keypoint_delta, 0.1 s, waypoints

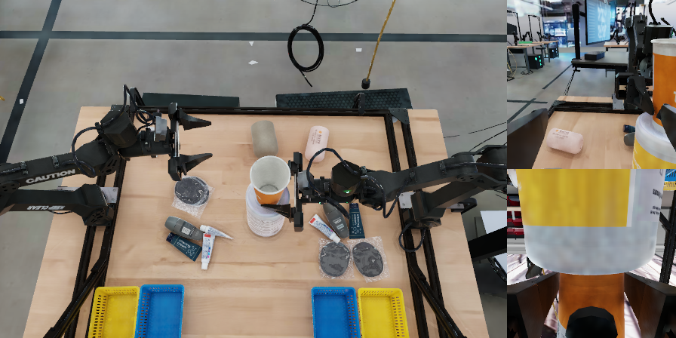R 26 786 287, -99 14 4, -4 1 -100, 65. L -111 723 394, 100 -1 9, 9 -1 -100, 79. Camera 1026, 0 92 40, 100 0 0

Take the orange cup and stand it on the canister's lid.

R500502499500501495499500509 L500500500501501497499500506
